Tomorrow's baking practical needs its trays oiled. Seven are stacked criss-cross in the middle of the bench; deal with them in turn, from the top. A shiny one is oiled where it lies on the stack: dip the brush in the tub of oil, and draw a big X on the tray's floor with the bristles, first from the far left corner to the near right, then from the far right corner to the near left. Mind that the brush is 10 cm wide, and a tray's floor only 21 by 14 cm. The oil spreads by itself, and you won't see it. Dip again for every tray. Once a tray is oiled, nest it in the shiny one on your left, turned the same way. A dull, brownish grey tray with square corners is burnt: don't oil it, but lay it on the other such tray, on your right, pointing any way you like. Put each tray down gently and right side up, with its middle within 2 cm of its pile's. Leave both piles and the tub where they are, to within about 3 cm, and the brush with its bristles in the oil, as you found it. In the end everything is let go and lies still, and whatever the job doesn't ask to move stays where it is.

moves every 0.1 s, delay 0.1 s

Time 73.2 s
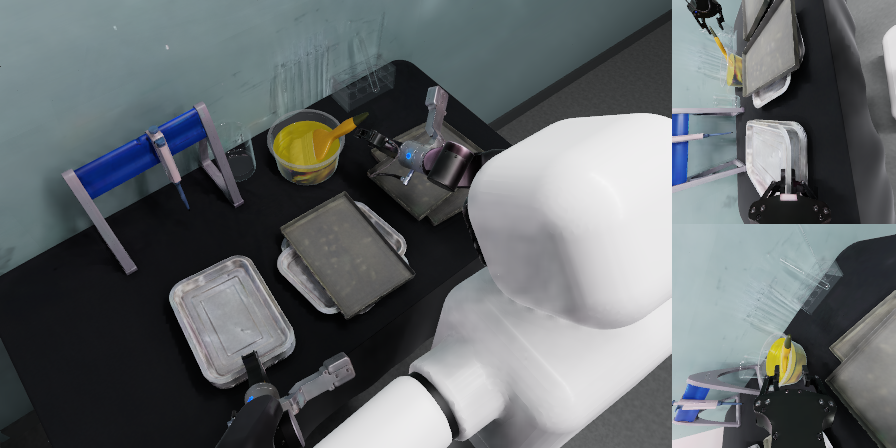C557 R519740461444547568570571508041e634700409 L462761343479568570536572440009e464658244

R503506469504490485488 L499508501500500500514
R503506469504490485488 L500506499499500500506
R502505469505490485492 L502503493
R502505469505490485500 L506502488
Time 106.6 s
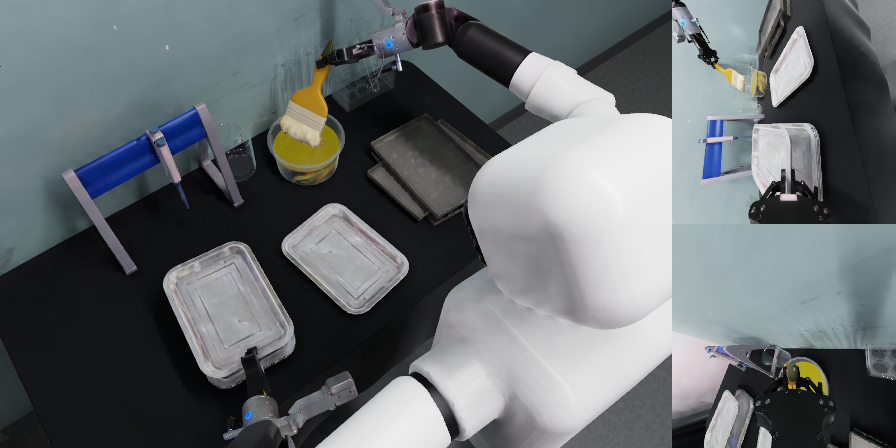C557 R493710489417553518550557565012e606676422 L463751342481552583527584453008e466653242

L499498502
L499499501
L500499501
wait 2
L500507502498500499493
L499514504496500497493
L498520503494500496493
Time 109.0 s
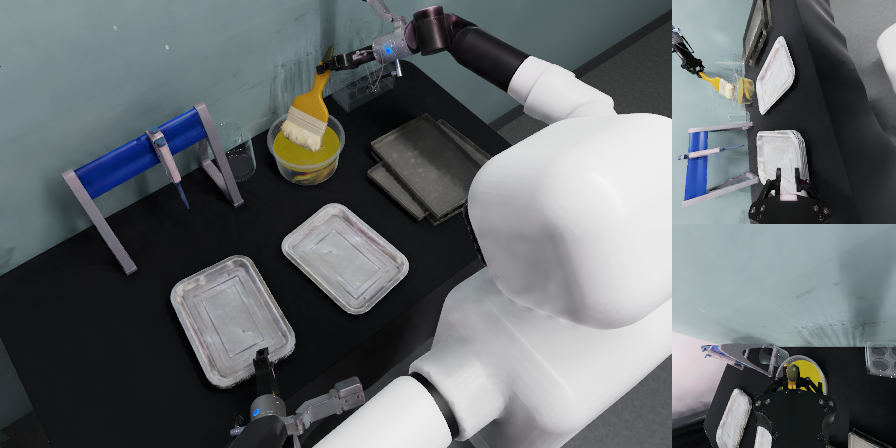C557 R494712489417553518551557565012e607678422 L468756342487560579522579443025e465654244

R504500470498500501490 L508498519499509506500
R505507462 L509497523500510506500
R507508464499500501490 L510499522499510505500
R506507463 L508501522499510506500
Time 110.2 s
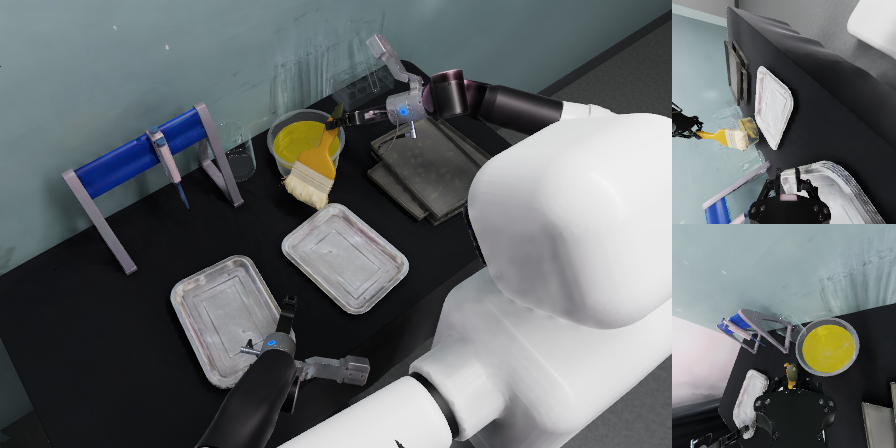C557 R499720451415550517549561562012e631691415 L478755368506561579476578442026e456666257

R505522466e511514489 L508505522499510506500
R505521469e510514489 L507504520499509505500
R503514479 L504502513500506503500
R503511484 L503503510499505503500e499509506
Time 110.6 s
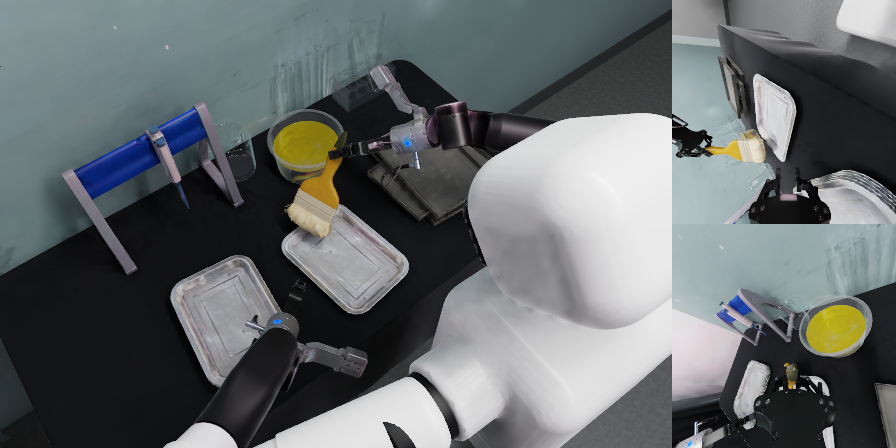C557 R500728439415550516548562562012e635696412 L482756377512562578463575446026e454670264

R502509484 L503504510499505504500e499509507
R502511482 L504505509499504503500
R502509485 L504506506499503502500
R502508489 L502503506499503502500
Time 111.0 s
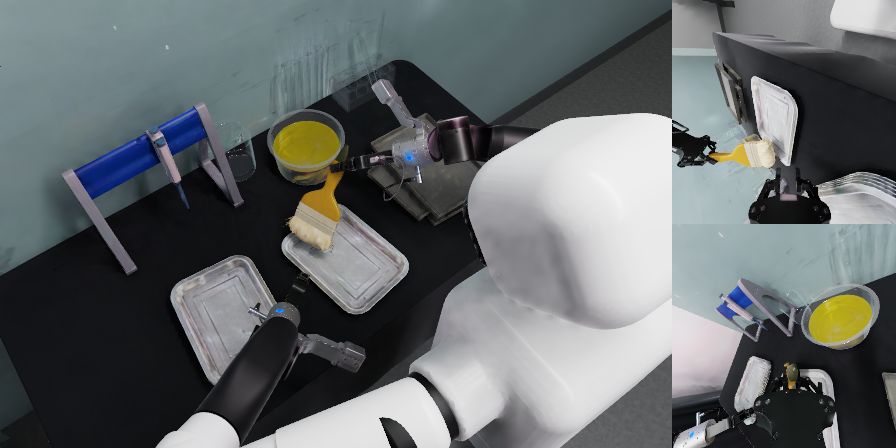C557 R501731434415550516548562561012e636697410 L483756381514563577456573448026e453673267

R501506491 L502503504499503502500
R501506492 L501502504
R501505492 L501503503499502501500
R501505492 L501503504
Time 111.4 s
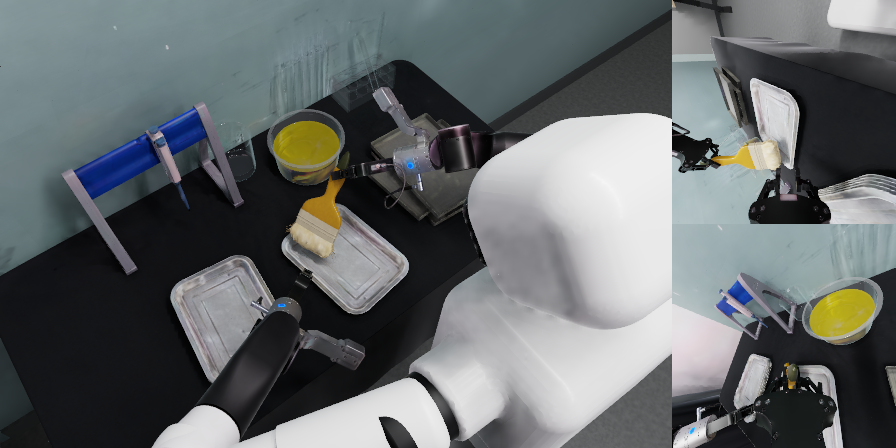C557 R502733430415550516548562561012e637698409 L484757383516563576453572449026e453674269

R501505492 L500503504500502502500
R501504494 L500503502
R500503497 L500502500
R500502499 L500502499
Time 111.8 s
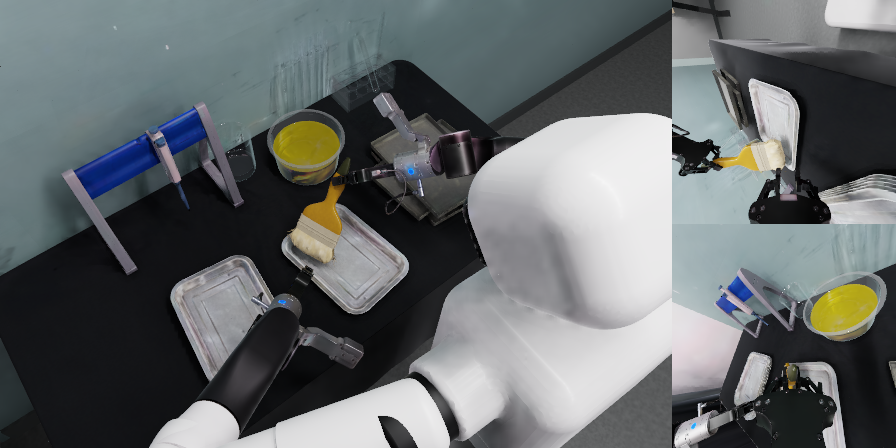C557 R502734428415550516548562561012e638699409 L484757385516563576451572451026e452674271

R500502499 L500502499
R500502499 L500503499
R500502499 L500503499
L500502499
L500502499
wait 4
R501511501499500501490
R502523501
R512519499
R520507498
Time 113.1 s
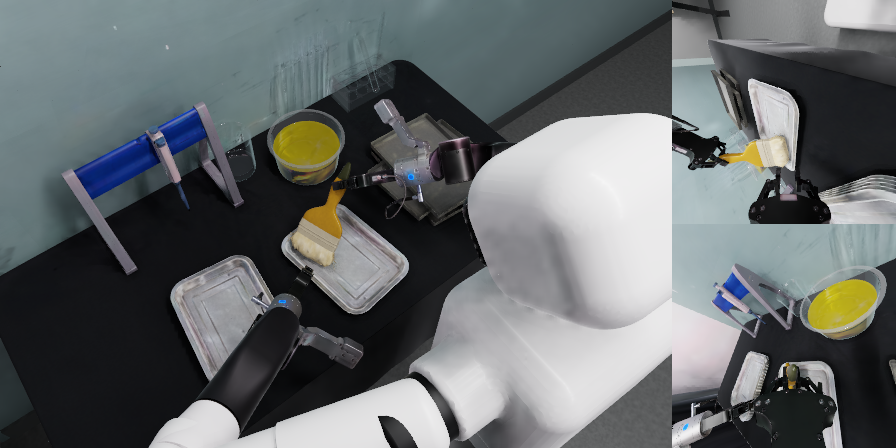C557 R503739428414549515547563561012e639699408 L484757385516563576450571451026e452674271

R531503499
R537503499
R536503499
R536503499
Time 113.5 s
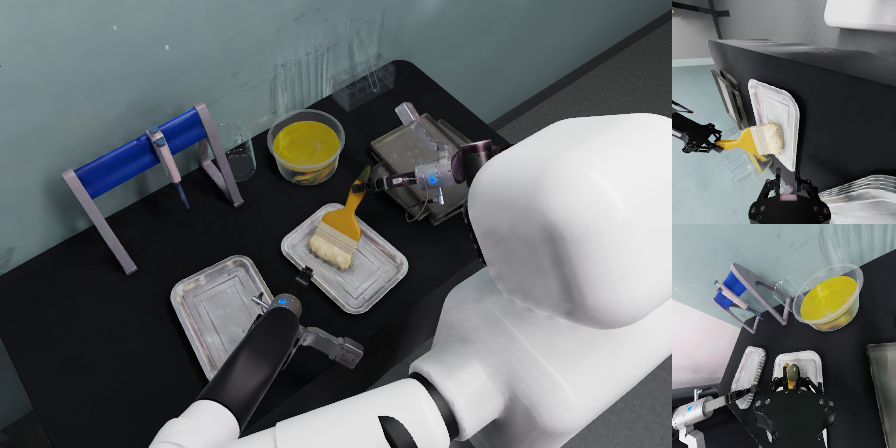C557 R514739428414549515547564561012e649694406 L484757385516563576450571451026e452674271

R538503499
R537503500
R537503500
R538503499
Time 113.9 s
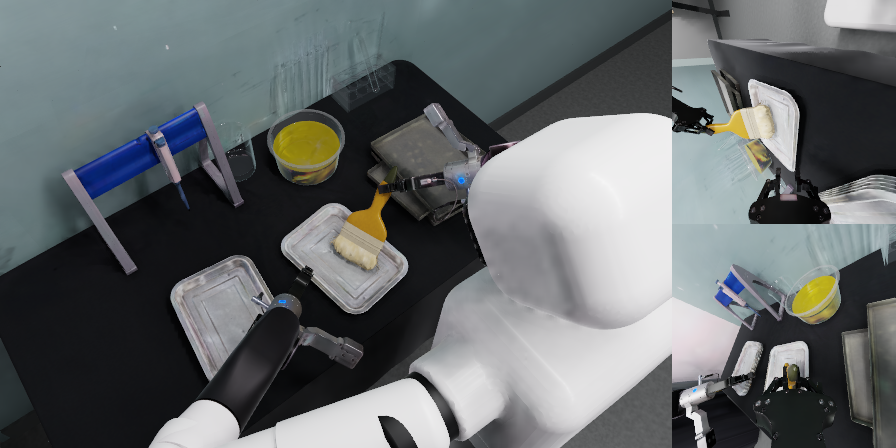C557 R528740427414549515547564561012e660685402 L484757385516563576450571451026e452674271

R529503499
R520503499499501499490
R516503499
R503490506
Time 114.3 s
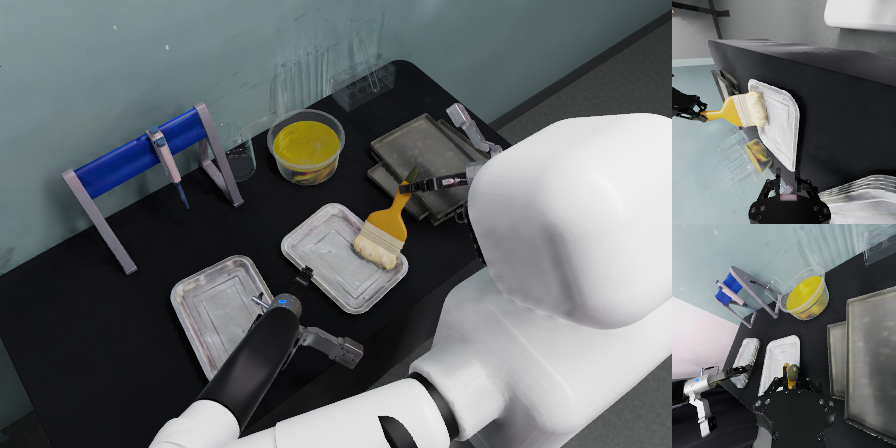C557 R538740428414549516547564561012e666677400 L484757385516563576450571451026e452674271

R490478514
R478477523
R473485528
R473491527
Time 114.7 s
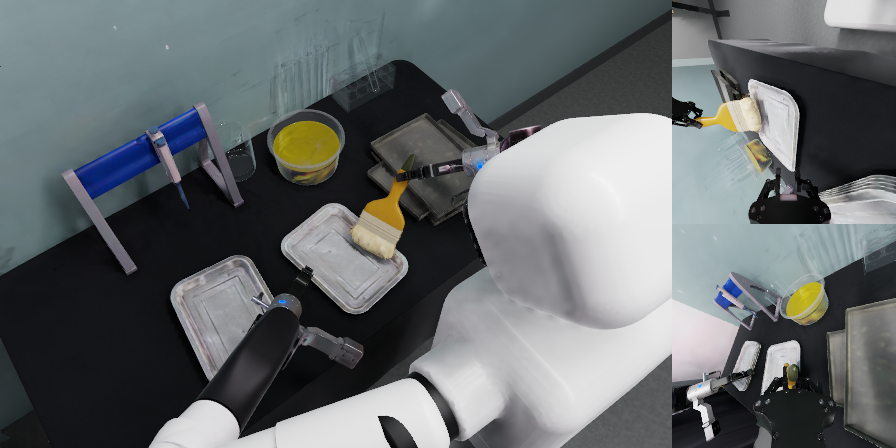C557 R534735433415551515549563560012e663679401 L484757385516564576450571451026e452674271

R473496526
R473503526
R477505522e475524507
R485510513e483518503
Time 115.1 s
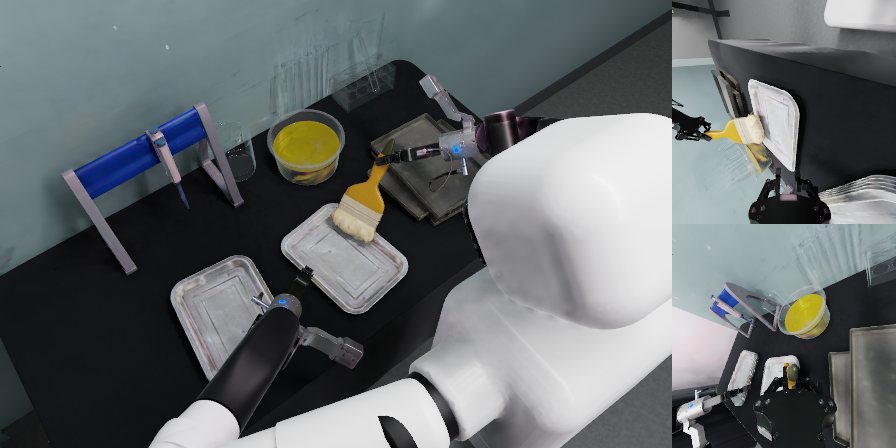C557 R525736443415550515548564560012e655687405 L484757385516564576450571451026e452674271

R492515508
R497513492
R499504480
R500502467
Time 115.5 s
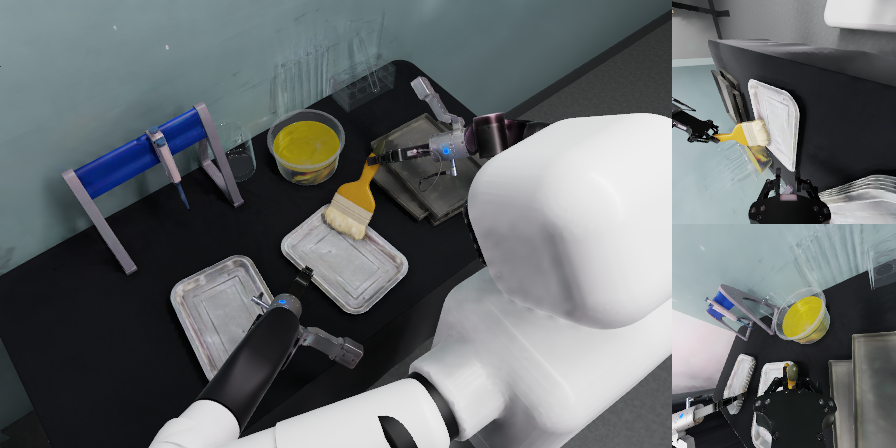C557 R521739445414549516548564560012e651692406 L484757385516564576450571451026e452674271

R501502463
R501503463
R501503463
R501502462
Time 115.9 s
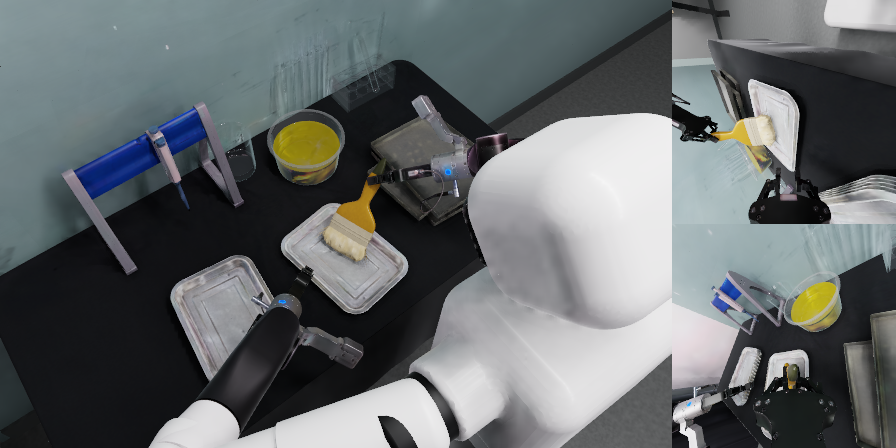C557 R520740431414549516548564560012e654692403 L484757385516564576450571451026e452674271

R501502463
R502503463
R502502465
R501503470
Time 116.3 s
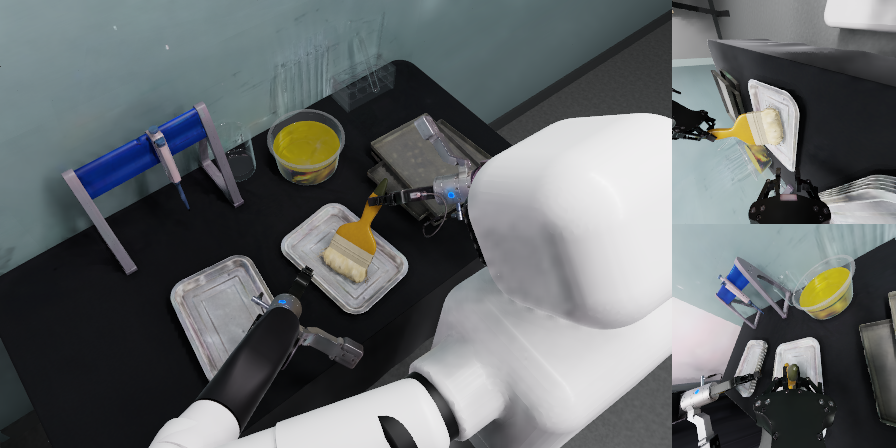C557 R521740418414549516548564560012e656693402 L484757385516564576450571451026e452674271

R501503478
R501502482
R501487492
R501473503
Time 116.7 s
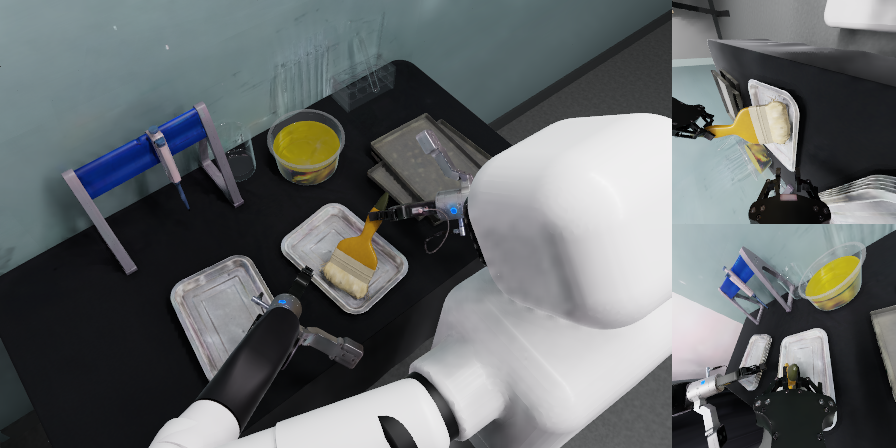C557 R521740411414549516548564560012e656694401 L484757385516564576450571451026e452674271

R499475508
R499488505
R500498499
Re500504498
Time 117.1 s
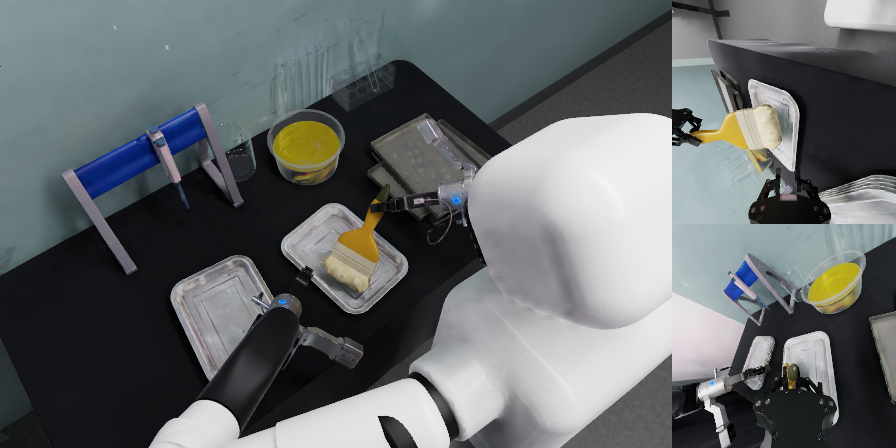C557 R521733411415550515548564560012e657691401 L484757385516564576450571451026e452674271

hold
hold
hold
hold
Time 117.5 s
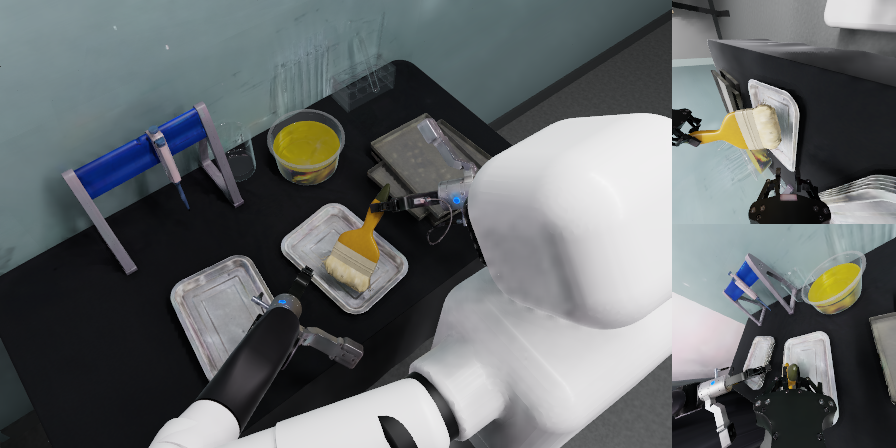C557 R521733411415550515548564560012e657692401 L484757385516564576450571451026e452675272

hold
R498494515500504500490 L503513503
R497488529500509500490 L506526506
R497488526501508501490 L507523504
R496488525500508501490 L508515505
R497488531499510501490 L508512509
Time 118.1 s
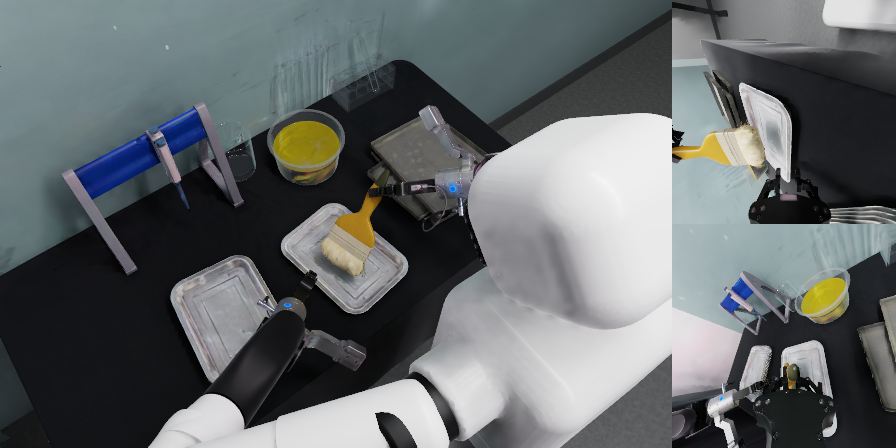C557 R520730419417550523554564555012e655693402 L486765387516564575450571450026e452679276

R495484535501510502490 L510513509
R495484534501510501490 L508509508
R494483535500511501490 L507505506
R494483534500511502490 L506503506
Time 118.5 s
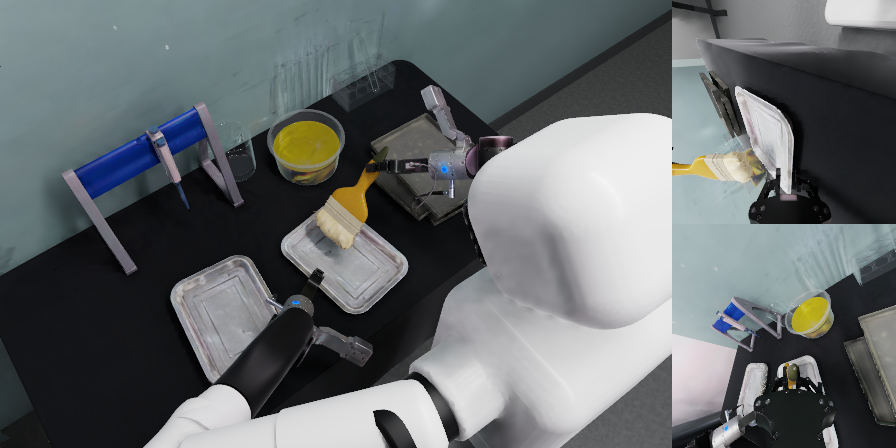C557 R519725432421550535561564546012e651695404 L489769390516563576450571451026e453683280

R494483533500511502490 L503505503499500500486
R493484534500512501490 L501507499499500500486
R493483533500511502490 L500507498499500500491
R492484533500511502490 L501505499500500500486
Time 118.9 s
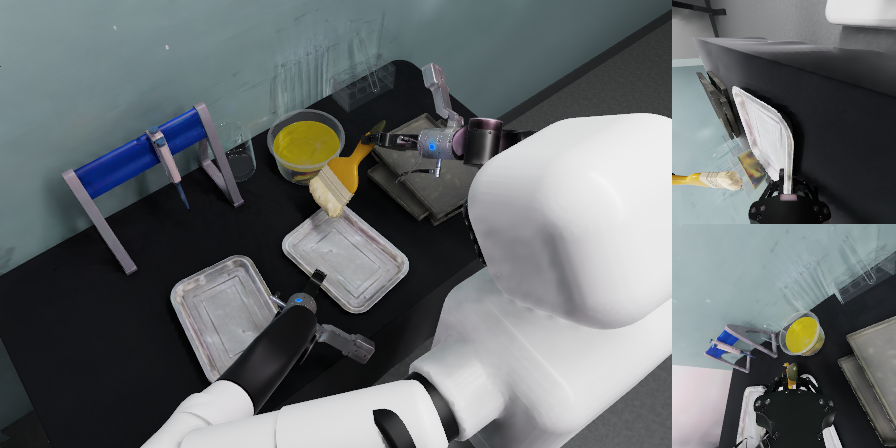C557 R517720446427549547567565535012e644698406 L490770391516564575450571450013e453684282

R492487536500512501490 L501505499500500500488
R491488532500511502490 L501506499499500500491
R490492532500511502490e472510503 L501498498499500499491
R490497535500512501490e468510503 L501490497500500498491
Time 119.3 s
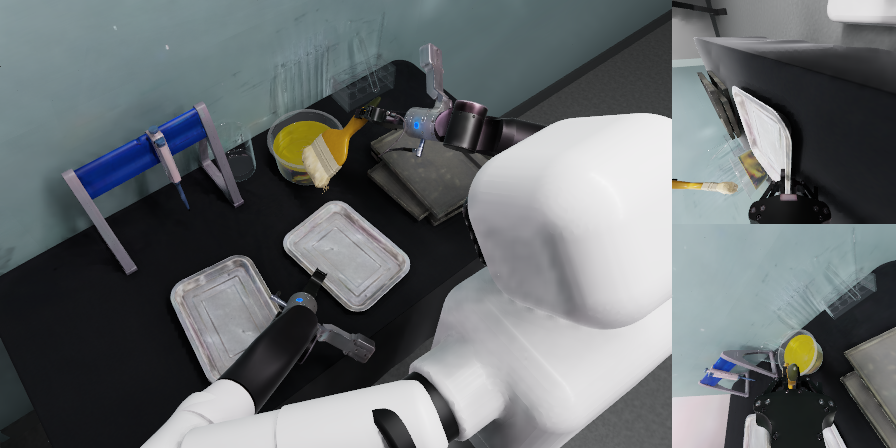C557 R515716457434549557570566525012e636700409 L491770392516563576450572451010e453685283

R490499531499512502490 L500485498501500498491
R489501531499512502490 L499475501503499497491
R488504532500512501490 L499466503505499496492
R489503530500511500490 L499467503505500497492
